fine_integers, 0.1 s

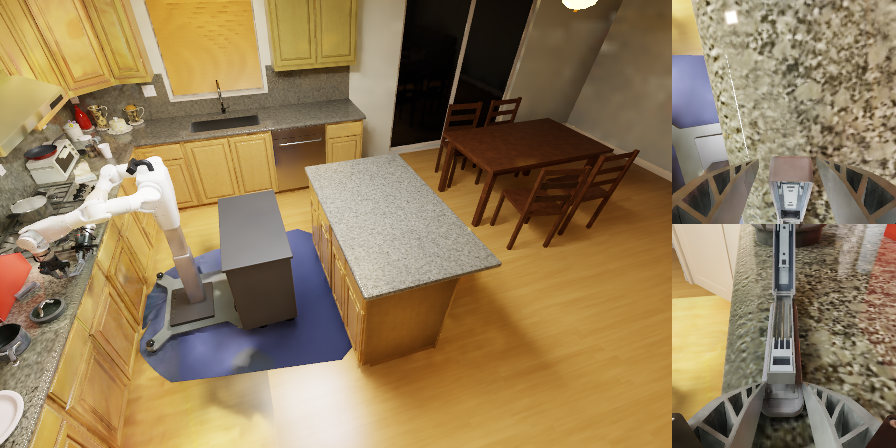R 451 257 8, 13 86 -50, 99 -15 0, 27. L 477 437 70, 0 0 -100, 99 -14 0, 38. Camera -608 2021 1444, -22 -74 -64, -96 28 0
45089,25706,772,-17186,-14862,-9900,2675,47694,43714,7031,-23665,-20645,53,3806

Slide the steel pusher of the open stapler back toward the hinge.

44971,25614,577,-17198,-14889,-9846,0,47253,40306,7158,-23756,-20584,54,3784
